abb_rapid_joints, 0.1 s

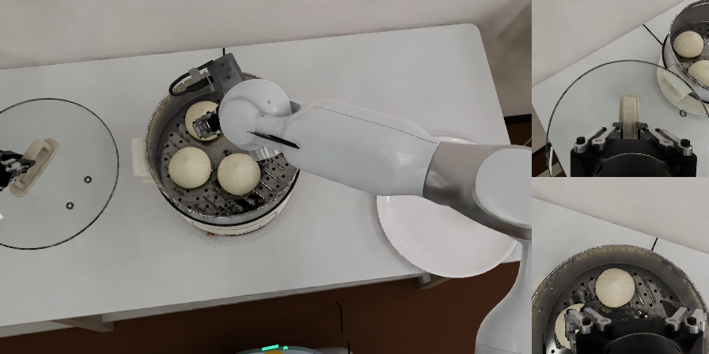R joints 39 75 -83 77 143 -32 43, 635 58 259, 42 18 -89, 40 -92 1, 90. L joints -84 -42 147 -89 -98 20 31, 551 398 308, 38 -26 -89, -56 -83 0, 18. Camera 188 18 1241, 31 -2 -95, -8 -100 0
T_ROB_R: MoveAbsJ [38.8,75.5,-82.8,77.1,143.4,-32.4,42.7], vmax, fine, tool0;
T_ROB_R: g_MoveTo 89.8;
T_ROB_L: MoveAbsJ [-84.3,-42.4,147.3,-89.4,-98.1,20.3,30.8], vmax, fine, tool0;
T_ROB_L: g_MoveTo 18.5;

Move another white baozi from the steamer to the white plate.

T_ROB_R: MoveAbsJ [37.8,78.0,-82.9,74.5,143.0,-32.6,42.0], vmax, fine, tool0;
T_ROB_R: g_MoveTo 90.2;
T_ROB_L: g_MoveTo 0.0;
